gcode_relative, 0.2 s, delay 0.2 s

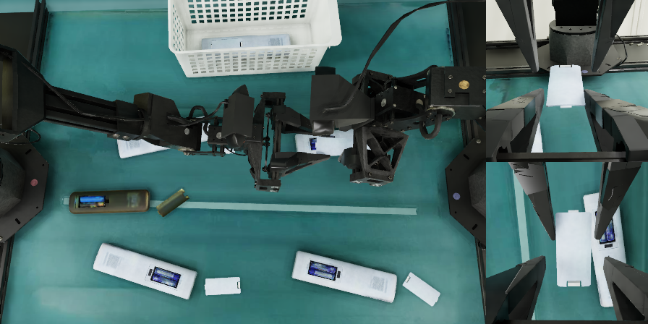R 41 -146 175, 3 30 -95, 100 -7 1, 39. L 44 -114 154, -6 -100 0, -100 6 -1, 27. Camera -164 3 809, 26 0 -96, 1 -100 0

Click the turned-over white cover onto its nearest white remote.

T1 G91 G1 X0.0 Y0.2 Z0.6 A0.0 B0.0 C0.0 S39.9
T2 G91 G1 X0.0 Y0.0 Z0.0 A0.0 B0.0 C0.0 S20.9
